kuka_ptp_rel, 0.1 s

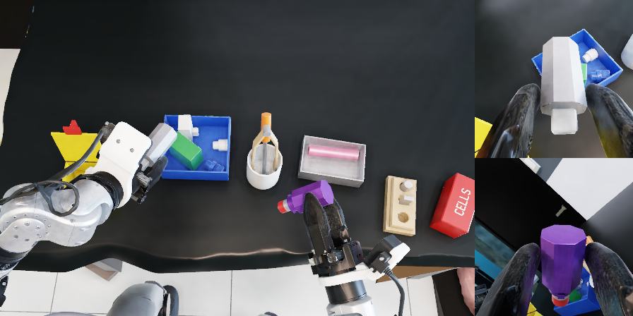R joints 15 -19 -9 -24 70 23 24, 278 -129 185, 86 47 18, 43 -49 -76, 33. L joints -21 43 -9 -38 -86 69 53, 300 127 154, 77 -15 -62, -30 -94 -15, 33. Camera 91 -61 740, 37 9 -92, 24 -97 0

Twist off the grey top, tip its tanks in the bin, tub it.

R: GRIP(22.3)
L: PTP_REL {A1 -0.44, A2 -2.16, A3 -1.52, A4 2.05, A5 2.85, A6 -1.93, A7 0.08}
L: GRIP(22.5)
